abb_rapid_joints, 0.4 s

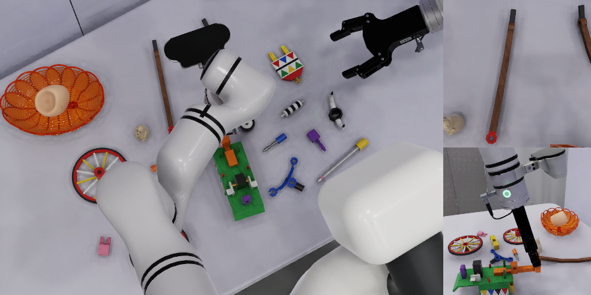R joints 22 99 -49 -47 -104 -104 77, 351 -224 172, 27 83 -48, 95 -32 -2, 64. L joints -75 -114 129 55 130 73 -233, 407 -10 76, 25 -7 -97, -20 -98 2, 21. Camera 14 224 1205, 28 -17 -94, -53 -85 0
T_ROB_R: MoveAbsJ [22.4,99.5,-48.7,-46.7,-104.4,-104.3,77.5], vmax, fine, tool0;
T_ROB_R: g_MoveTo 64.0;
T_ROB_L: MoveAbsJ [-75.0,-113.6,129.1,54.8,130.2,73.3,-232.6], vmax, fine, tool0;
T_ROB_L: g_MoveTo 20.8;

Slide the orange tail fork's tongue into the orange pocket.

T_ROB_L: MoveAbsJ [-74.1,-113.2,129.9,57.0,131.0,73.7,-233.6], vmax, fine, tool0;
T_ROB_L: g_MoveTo 0.0;
